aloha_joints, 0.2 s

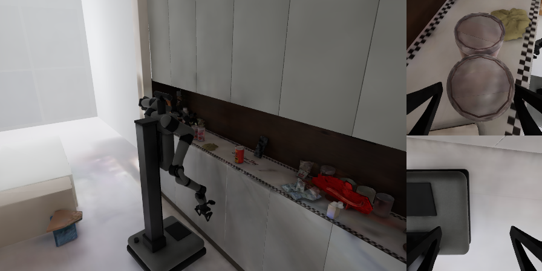R joints 37 21 4 -90 3 45 -7, 180 -271 -429, 8 0 -100, 0 -100 0, 89. L joints -42 78 -46 -108 42 4 -55, 494 201 96, 18 -74 -64, -97 -22 -1, 90. Torso joints 626. Base. Camera -949 -1527 849, 63 70 -34, 75 -67 0
[-0.739, 1.364, -0.810, -1.885, 0.738, 0.070, -0.957, 1.00, 0.654, 0.368, 0.072, -1.579, 0.054, 0.777, -0.128, 0.99, 0.626, 0.000, 0.000, 0.000]

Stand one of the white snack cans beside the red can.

[-0.730, 1.349, -0.814, -1.885, 0.728, 0.071, -0.948, 1.00, 0.654, 0.368, 0.072, -1.579, 0.054, 0.777, -0.128, 0.99, 0.626, 0.000, 0.000, 0.001]
